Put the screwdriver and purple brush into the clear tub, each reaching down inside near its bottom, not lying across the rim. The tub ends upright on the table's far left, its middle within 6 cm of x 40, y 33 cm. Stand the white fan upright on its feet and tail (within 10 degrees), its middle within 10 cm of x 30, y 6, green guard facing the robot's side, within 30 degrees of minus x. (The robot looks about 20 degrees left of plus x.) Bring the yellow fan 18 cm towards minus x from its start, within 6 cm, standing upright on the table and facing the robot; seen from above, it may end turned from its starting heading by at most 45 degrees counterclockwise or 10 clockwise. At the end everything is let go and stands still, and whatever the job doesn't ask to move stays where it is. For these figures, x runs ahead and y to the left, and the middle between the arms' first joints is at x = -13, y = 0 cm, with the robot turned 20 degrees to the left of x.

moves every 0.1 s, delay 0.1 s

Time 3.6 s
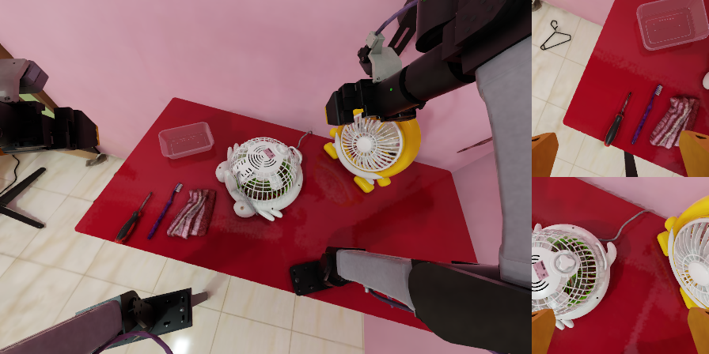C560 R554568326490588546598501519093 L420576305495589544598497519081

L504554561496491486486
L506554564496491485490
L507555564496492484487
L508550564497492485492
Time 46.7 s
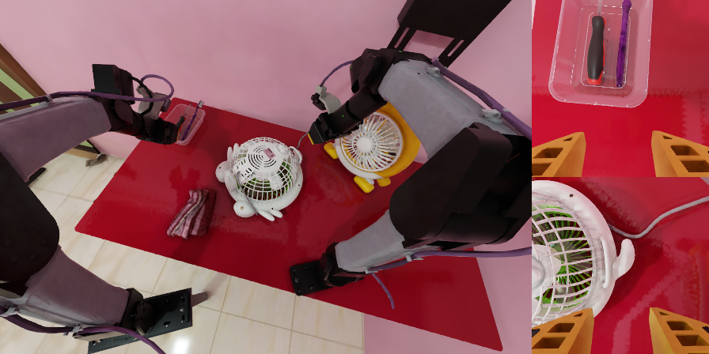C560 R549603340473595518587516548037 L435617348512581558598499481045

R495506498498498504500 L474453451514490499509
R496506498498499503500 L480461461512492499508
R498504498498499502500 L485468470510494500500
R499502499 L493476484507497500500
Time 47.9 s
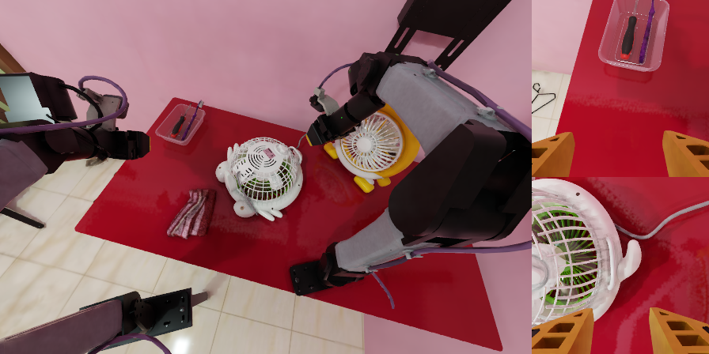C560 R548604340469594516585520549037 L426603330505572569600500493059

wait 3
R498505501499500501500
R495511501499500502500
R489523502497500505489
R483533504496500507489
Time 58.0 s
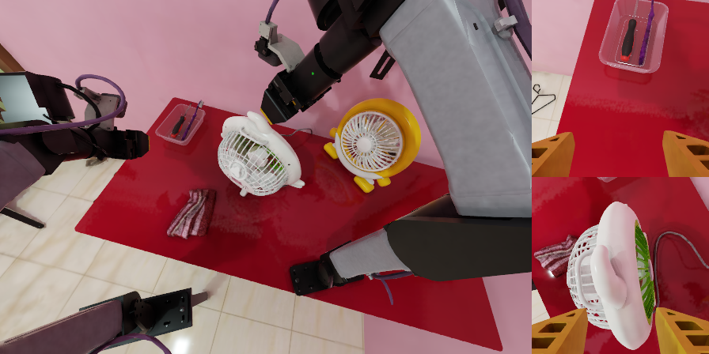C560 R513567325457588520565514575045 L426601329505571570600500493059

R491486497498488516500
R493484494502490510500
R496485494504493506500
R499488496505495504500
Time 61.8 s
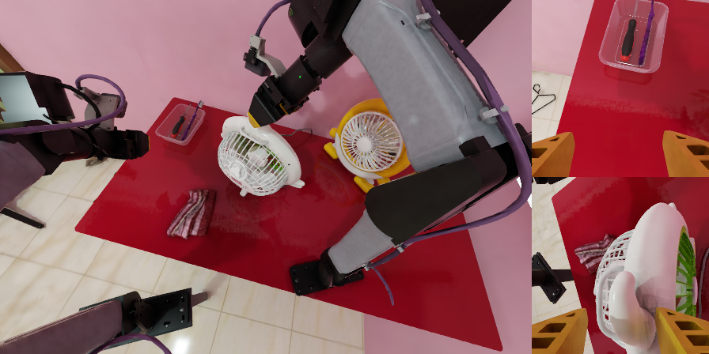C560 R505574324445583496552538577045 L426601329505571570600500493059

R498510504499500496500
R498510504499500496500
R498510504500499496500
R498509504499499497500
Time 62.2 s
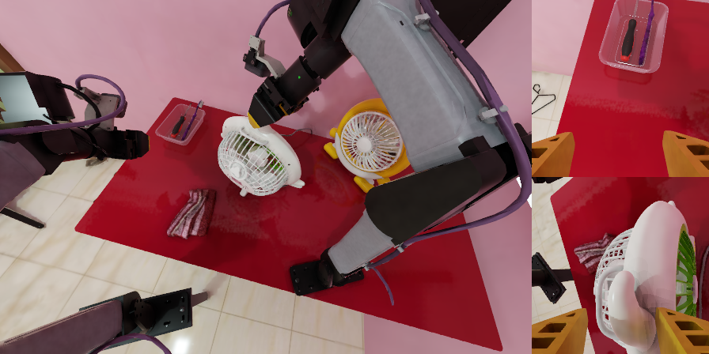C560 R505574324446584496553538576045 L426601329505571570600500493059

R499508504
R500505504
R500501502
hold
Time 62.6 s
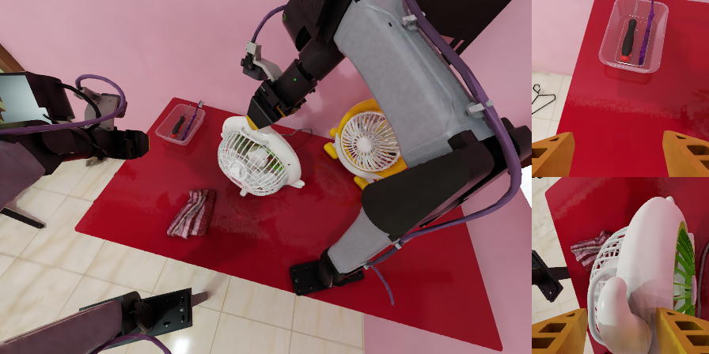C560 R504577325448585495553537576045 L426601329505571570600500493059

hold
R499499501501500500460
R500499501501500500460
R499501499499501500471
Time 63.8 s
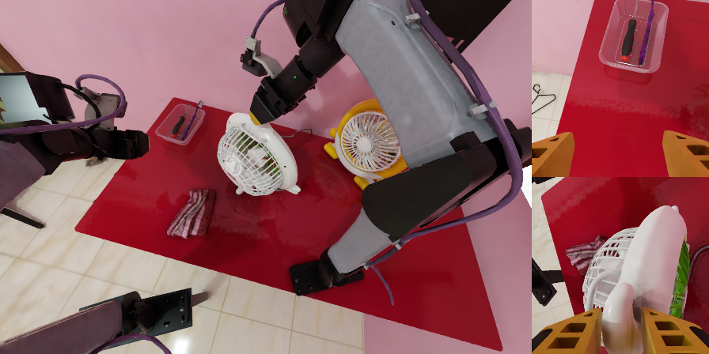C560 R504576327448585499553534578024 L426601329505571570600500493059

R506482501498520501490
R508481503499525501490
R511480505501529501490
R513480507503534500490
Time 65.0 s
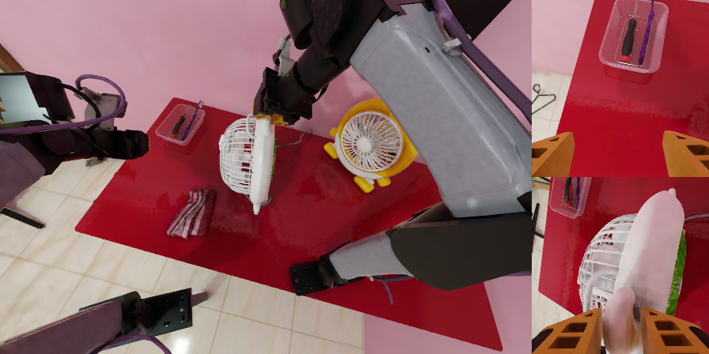C560 R508575327461589525592538507024 L426601329505571570600500493059

R530479531515548495490
R533480531515549494490
R536479532514551493490
R538480533514552492490
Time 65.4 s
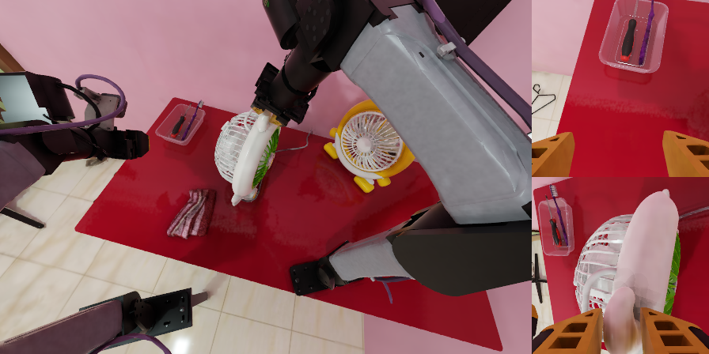C560 R509575330476590537587537467023 L426601329505571570600500493059

R540480533513552491490
R542481529513550490490
R544481527513549488490
R545483523512545487490
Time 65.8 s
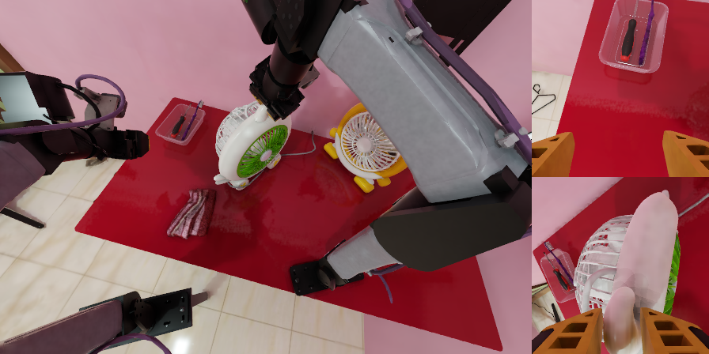C560 R509575335490590542569537438023 L426601329505571570600500493059

R547484520512542486490
R547487517511538485490
R546489515510534484490
R540493512508526484490
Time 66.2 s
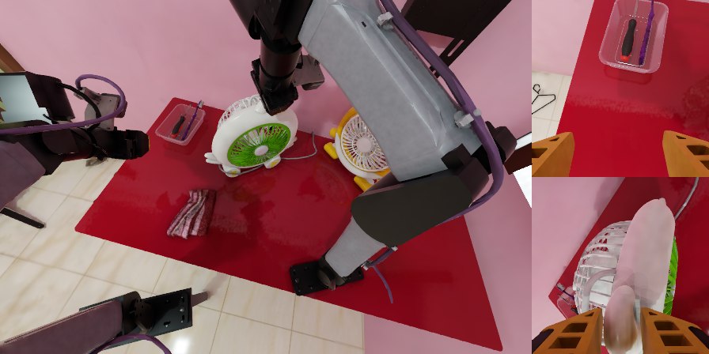C560 R512574339506590544539538416023 L426601329505571570600500493059

R535496509507519483490
R530500507505513483490
R525503506503509482490
R524505507502507482490
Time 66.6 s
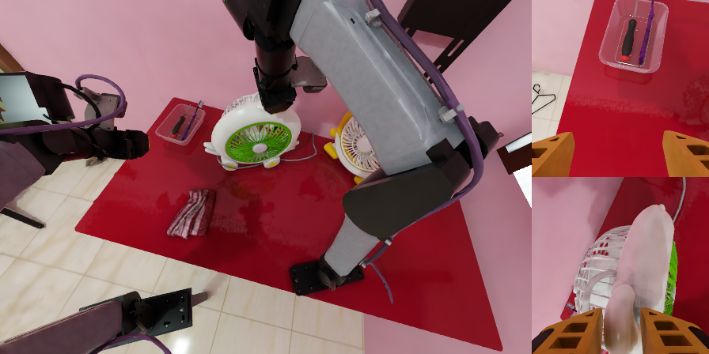C560 R513574340513589544526540412023 L426601329505571570600500493059

R525506507501505483490
R526505508501505483490
R527505508500505483490
R527505508500505483490
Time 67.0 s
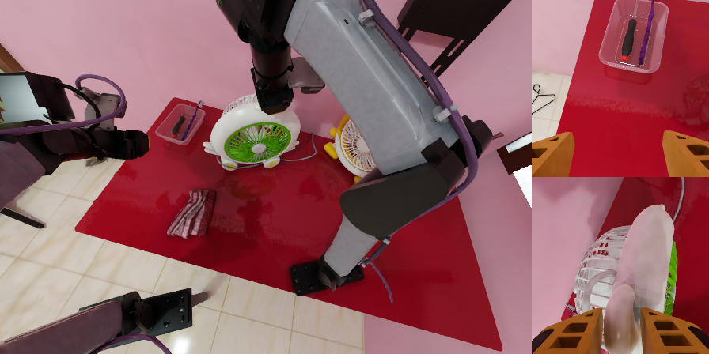C560 R512574340515588545525540412023 L426601329505571570600500493059

R527505508500504483490
R527505507501504483490
R527505507501504483490
R527505507500504483490
R527505507500504483490
R524505509501504484490
R522505510501504484490
R514505513503504485490
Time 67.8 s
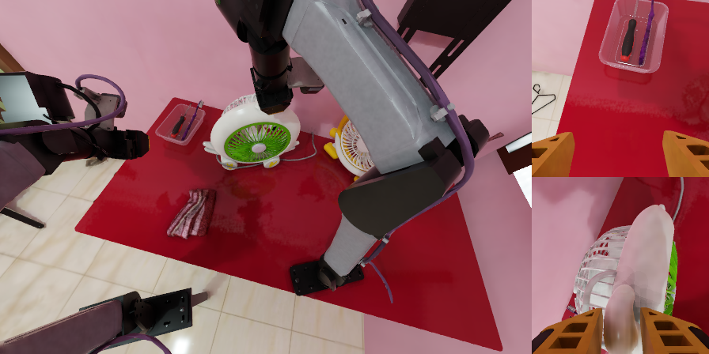C560 R512574340515588545524540412023 L426601329505571570600500493059

R507505517505504486490
R502505520506504487490
R498505523507504490490
R496505525508505492490
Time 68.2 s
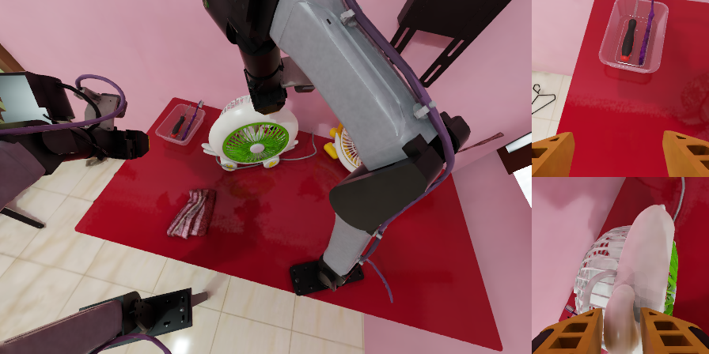C560 R510574340518587545527540412023 L426601329505571570600500493059

R495506526509505493490
R492506528509506495490
R490506530510506497490
R488506531510506498505
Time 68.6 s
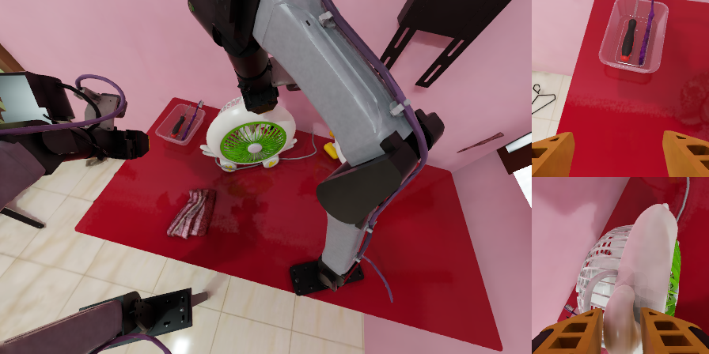C560 R506575341521586547529540413023 L426601329505571570600500493059

R486506530510506499500
R488505530510506499500
R493504526509506499500
R499503520507505499500
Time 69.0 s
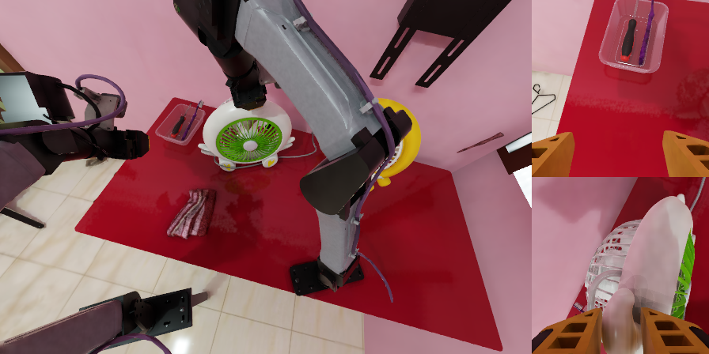C560 R501576345521584550528544414024 L426601329505571570600500493059

R500503518506505499500
R500503517506505499500
R500503517506504499500
R500503517506504499500
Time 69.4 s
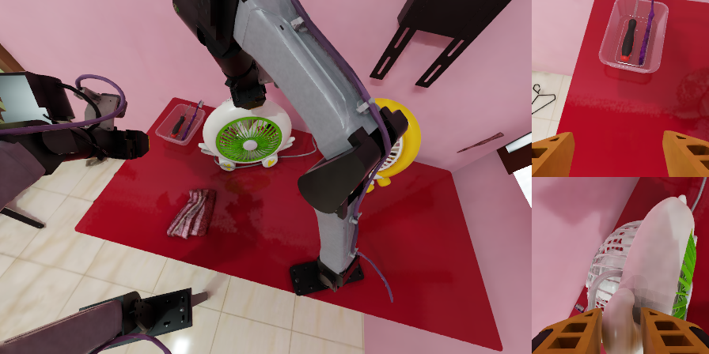C560 R501576346521584550527544415024 L426601329505571570600500493059

R500503517506504499500
R500503517506504499500
R500503517506504499500
R499502516506504499540
R499502516506503499540
R500496513506501499527
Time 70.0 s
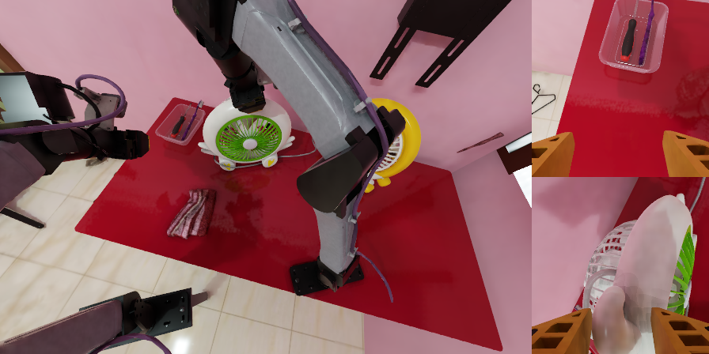C560 R500577347522584550526544414051 L426601329505571570600500493059

R502487509506498500500
R502480502505493499500
R500473497506488499500
R508466493505478498500
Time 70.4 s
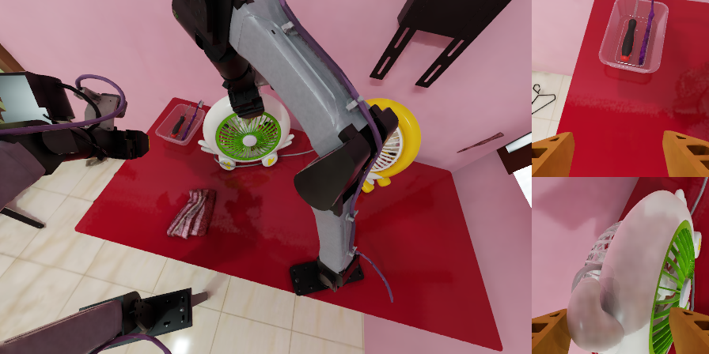C560 R500578348522584550527544414066 L426601329505571570600500493059

R516459488505469497500
R537459490505463493500
R554461497506460490500
R570468507507460487505
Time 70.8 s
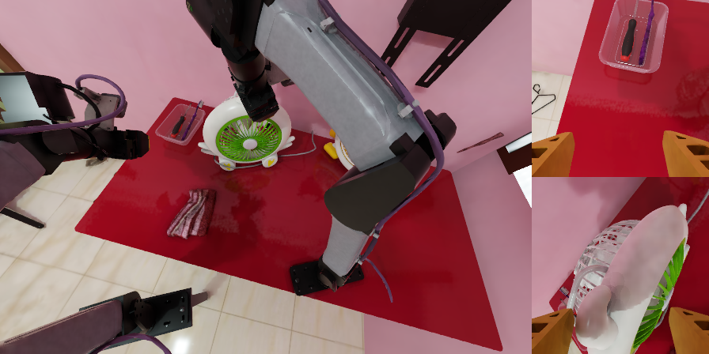C560 R506575342513585551550538423066 L426601329505571570600500493059

R573473511507458484505
R571476513508453483505
R571476513509449482500
R570475512510448481500
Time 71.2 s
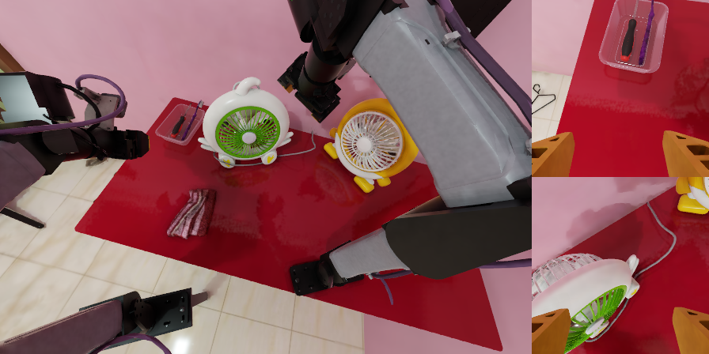C560 R534574341508587548577526441071 L426601329505571570600500493059

R567473512511447481500
R566474511512445479500
R569475510512444478500
R570475510512445477500
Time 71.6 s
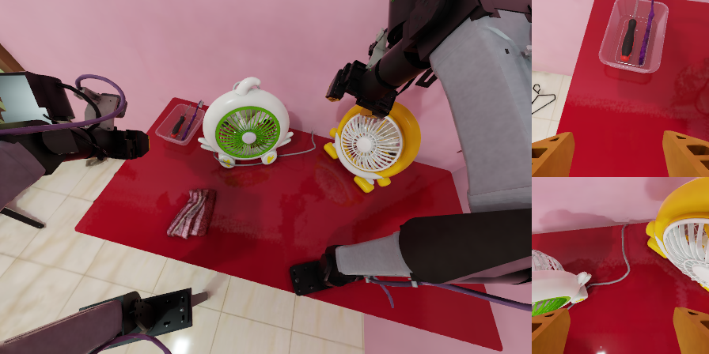C560 R562573342500588548596513475072 L426601329505571570600500493059

R568476510511445477500
R566481509508445476500
R567484505507446476500
R551485502507454479500
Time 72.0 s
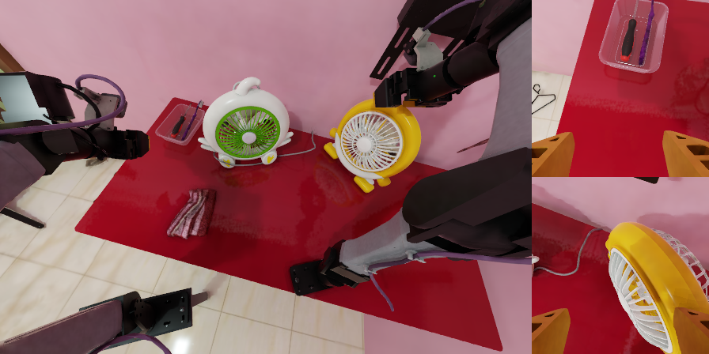C560 R588571345494587548599497517072 L426601329505571570600500493059

R534486498506462483500
R512486496506473488500
R500485498506481492500
R499486498506488495500
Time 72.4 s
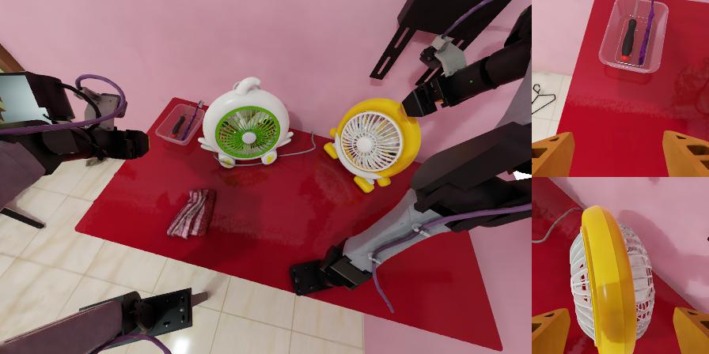C560 R600571346490588547588486545072 L426601329505571570600500493059

R500485501506492495500
R502485503507495495500
R503487503507496496500
R503489503506497497500
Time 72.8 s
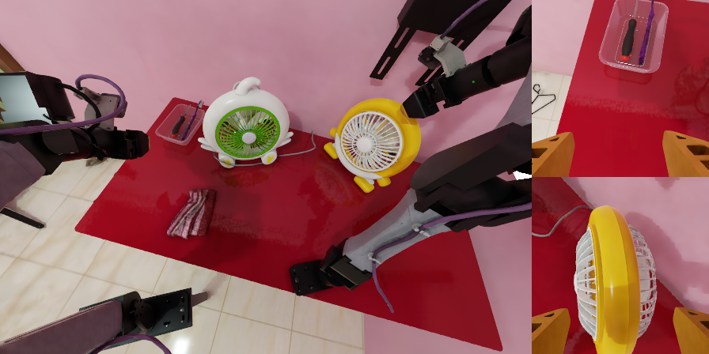C560 R599570345489588546585484550072 L426601329505571570600500493059

R502490502505498497500
R502491501504499497500
R502494501503500498500
R502494501
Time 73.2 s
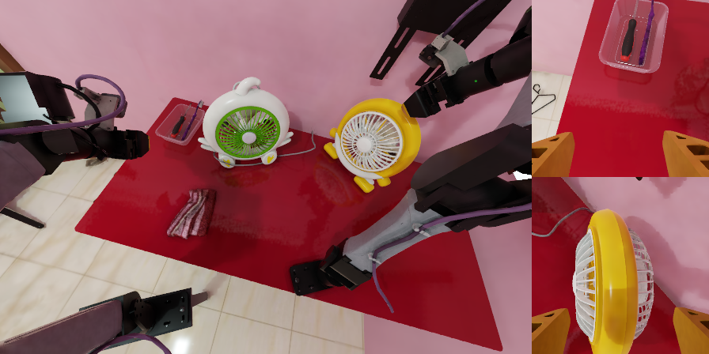C560 R599569346488587548583482553072 L426601329505571570600500493059

R502494501
R501494501
R501495501
R500495500
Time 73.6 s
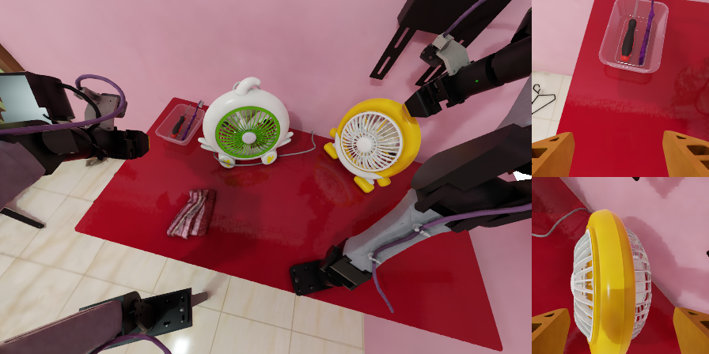C560 R600568346489587549583481553072 L426601329505571570600500493059

R500496499
R500497499
hold
hold
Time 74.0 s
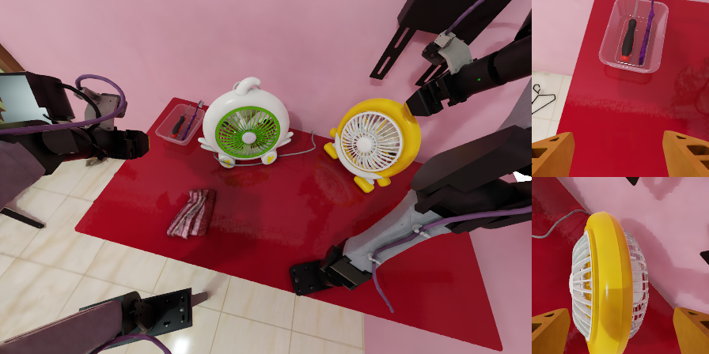C560 R600567346490586550583480552072 L426601329505571570600500493059

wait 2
R499505502498500501500
R498509503497500501500
R497518507495500503500
R496527510493500504500
R494534512490500505500
R492542513487500506500
R493543513486500506500
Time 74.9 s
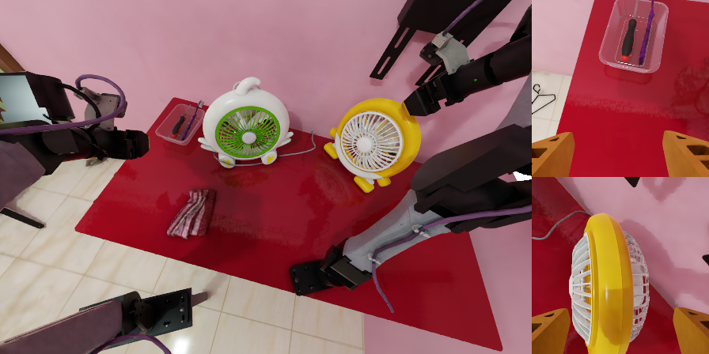C560 R599568347489586550583481553072 L426601329505571570600500493059

R496545511485501506500
R498541508485502505500
R498536505486502504500
R498530502488501503500
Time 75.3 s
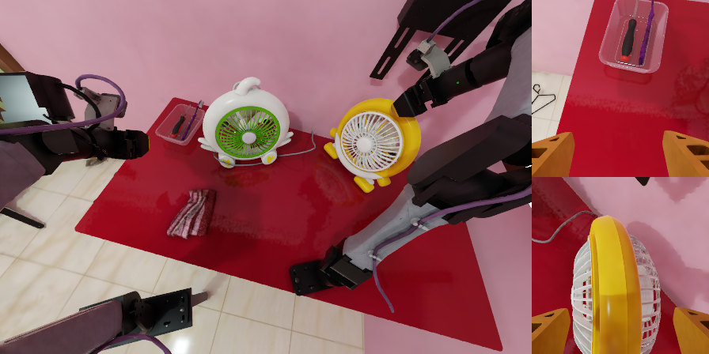C560 R597575350485588544583488554072 L426601329505571570600500493059

R499525500490501502500
R499522499490501501500
R499522499490501501500
R499522499491500501500
R499522499491500501500
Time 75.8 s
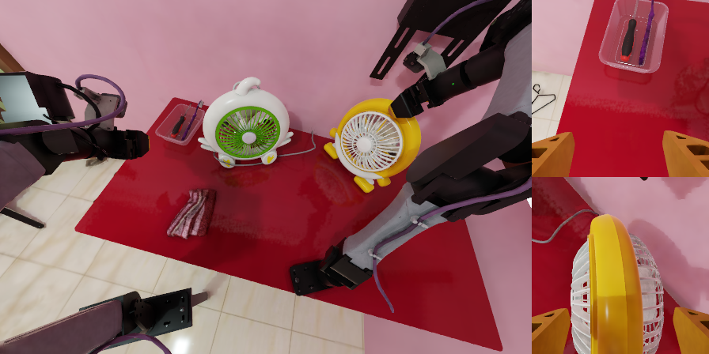C560 R597576351484589543584489554072 L426601329505571570600500493059

R499519499492500501500
R499515497493501502500
R499509497495501501500
R498505496497500501500
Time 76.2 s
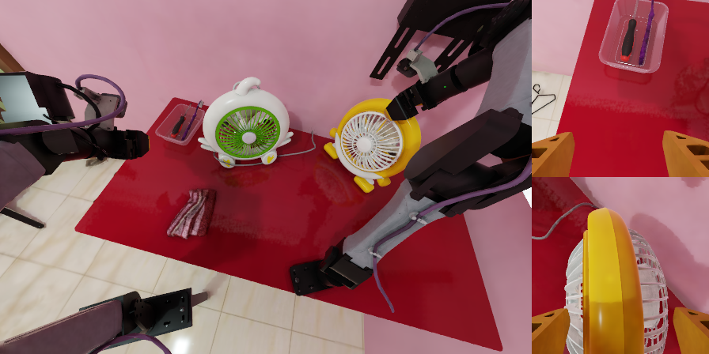C560 R598580352484591538584492554072 L426601329505571570600500493059

R498503496
R498501497
R499499498
hold
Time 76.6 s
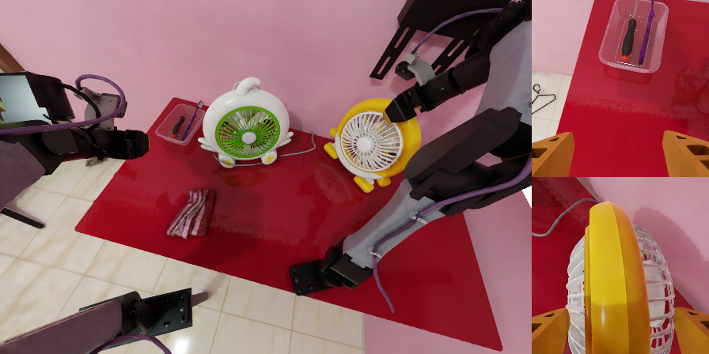C560 R597582351484592536584494554072 L426601329505571570600500493059

hold
hold
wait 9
R500499501501500500460
R500498501501500500460
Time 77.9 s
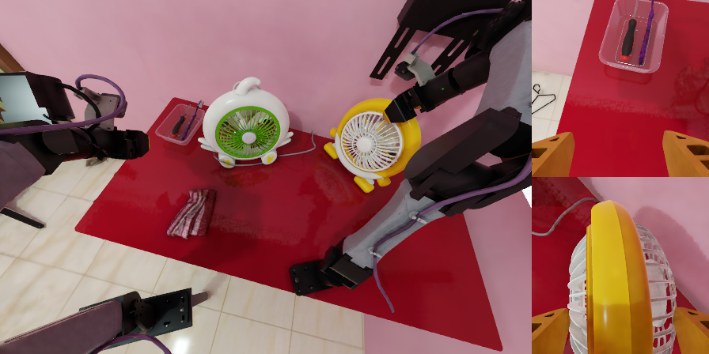C560 R597582351484592536584494554072 L426601329505571570600500493059

R500498501501500500460
R501502500499500499461
R501502500499500499461
R501502500499500499461
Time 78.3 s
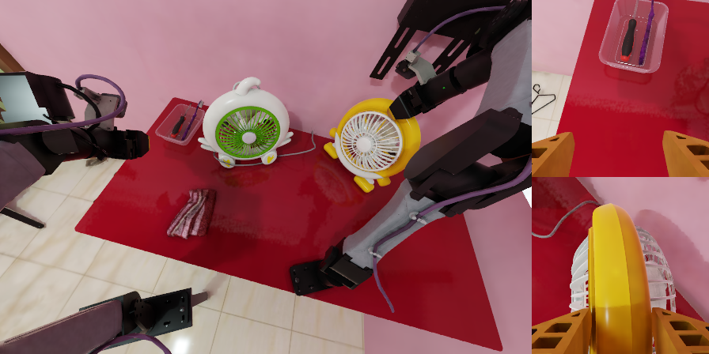C560 R597581351483591537584494554040 L426601329505571570600500493059

R501498499500500499490
R501494498501500499490
R501486493503500498490
R500477488506499497490
R497475475506497497490
R493472463506495496490
R490472448506494496490
R488474441507494496490
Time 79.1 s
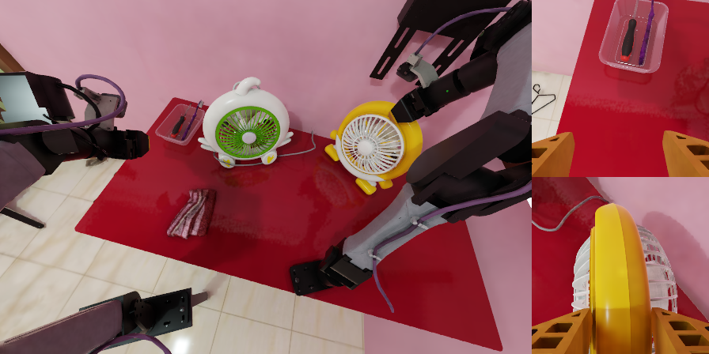C560 R596580346482592536582494556039 L426601329505571570600500493059

R485475441508493496490
R483476444509492496490
R482478450511491496490
R482480454512491495490
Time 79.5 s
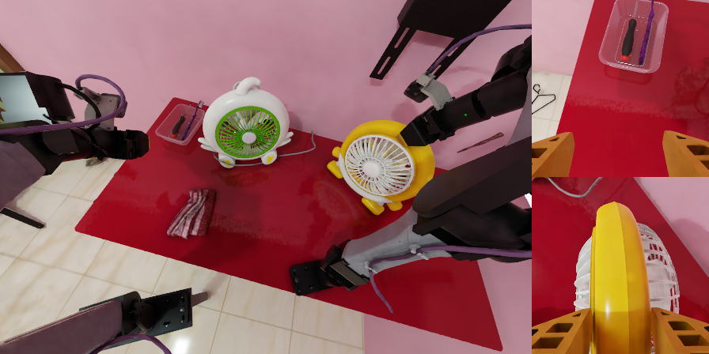C560 R594580327482593532580495560038 L426601329505571570600500493059

R483484462512492496490
R483488469511492498490
R485493482509494500490
R487497491506495501490
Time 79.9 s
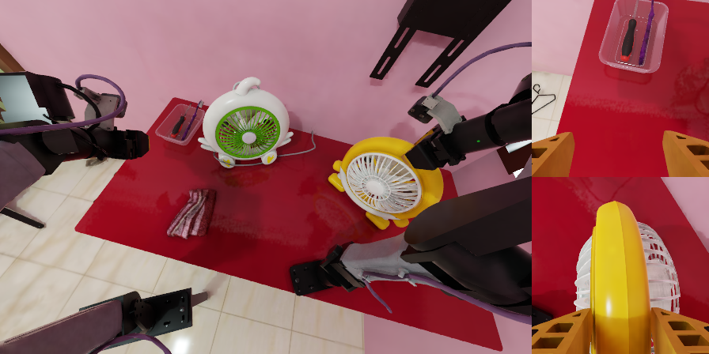C560 R592580314483593534576491564038 L426601329505571570600500493059

R489499497503496503490
R491502499500498505490
R492503499499499505490
R492504499499499505490
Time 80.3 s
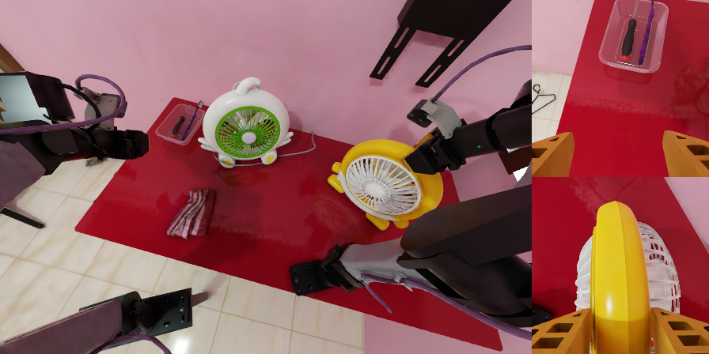C560 R591580312483592534575490566038 L426601329505571570600500493059

R493504499499499505490
R493503498499499505490
R493503498499499505490
R493503499499499505490
R493504499499499505490
R493503498499499505490
R493503498499499505490
R493503498499499505490
R493501498500499504490
R493498497501499503490
R491495493502499501490
R489491489504499499490
R486492483505499498490
R483492477505499498490
R484494476504500499490
R486495477503502500490
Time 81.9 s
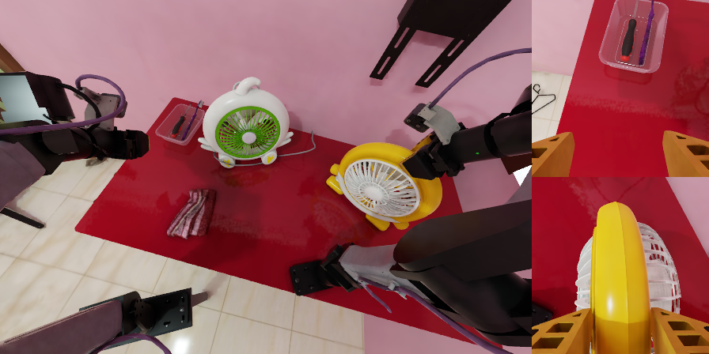C560 R588580310483592536572487568038 L426601329505571570600500493059

R489498482500502501490
R490501486498503503490
R492502488497503504490
R492503489497503504490
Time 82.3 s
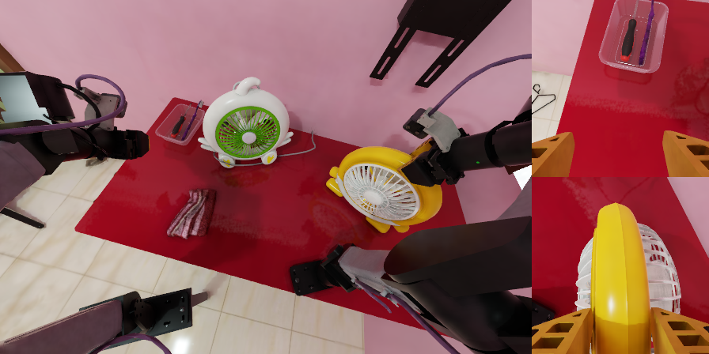C560 R587579307484591539571484568038 L426601329505571570600500493059

R492503489497503504490
R493503489496504504490
R493503489496504504490
R493503489496503504490
R493503489496503504490
R493503490496503504490
